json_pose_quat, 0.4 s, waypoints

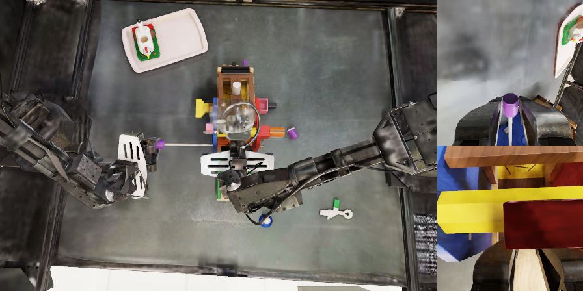R -27 0 86, 61 2 -79, 4 -100 0, 10. L -26 193 56, 68 -22 -70, 73 4 69, 19. Camera -225 26 863, 25 2 -97, 5 -100 0
{"right": {"position": [-0.027, 0.000, 0.086], "rotation": [0.006, -0.946, -0.018, -0.324], "gripper": 0.010}, "left": {"position": [-0.026, 0.193, 0.056], "rotation": [0.338, 0.670, 0.635, 0.184], "gripper": 0.019}}

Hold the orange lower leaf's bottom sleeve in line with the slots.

{"right": {"position": [-0.028, 0.001, 0.086], "rotation": [0.007, -0.946, -0.019, -0.323], "gripper": 0.005}, "left": {"position": [-0.025, 0.184, 0.055], "rotation": [0.340, 0.669, 0.634, 0.185], "gripper": 0.000}}
